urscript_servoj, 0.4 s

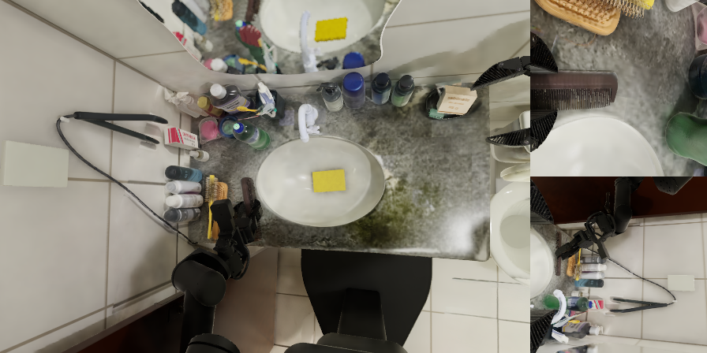R joints -41 -44 21 -77 -39 10 100, 447 -187 361, -24 95 -18, 97 24 0, 84. L joints 40 24 17 -135 55 58 31, 264 340 17, 51 9 -86, 18 -98 0, 37. Camera 308 -5 982, 5 29 -95, 2 -96 -29
servoj([-0.7097, -0.7697, 0.3750, -1.3500, -0.6877, 0.1748, 1.7411]) # right
rq_move(51) # right
servoj([0.6997, 0.4259, 0.3023, -2.3591, 0.9574, 1.0046, 0.5360]) # left
rq_move(164) # left

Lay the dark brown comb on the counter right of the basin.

servoj([0.6627, 0.3691, 0.3521, -2.4826, 1.1031, 1.1561, 0.6948]) # left
rq_move(203) # left
